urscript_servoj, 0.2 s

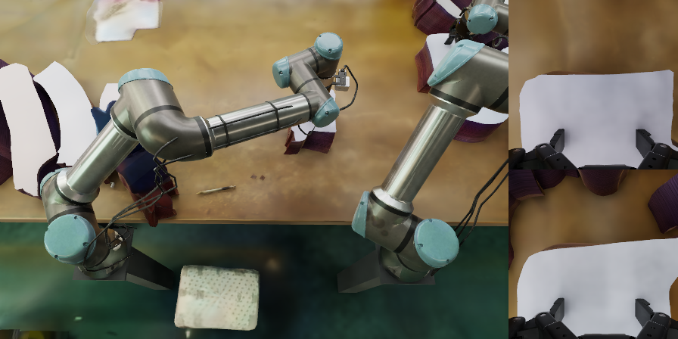R joints 61 -46 64 -109 -90 -116, 742 -731 100, 2 0 -100, -100 5 -2, 88. L joints 26 -38 50 -103 -89 -148, 487 -204 99, 1 0 -100, -99 10 -1, 88. Camera -194 -20 1095, 41 2 -91, 1 -100 -1
servoj([1.0634, -0.7993, 1.1113, -1.9018, -1.5643, -2.0253]) # right
rq_move(0) # right
servoj([0.4616, -0.6694, 0.8779, -1.7892, -1.5586, -2.5770]) # left
rq_move(0) # left

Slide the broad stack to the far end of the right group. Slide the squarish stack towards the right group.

servoj([1.0424, -0.7525, 1.0349, -1.8643, -1.5679, -2.0356]) # right
rq_move(1) # right
servoj([0.4461, -0.6406, 0.8320, -1.7647, -1.5602, -2.5914]) # left
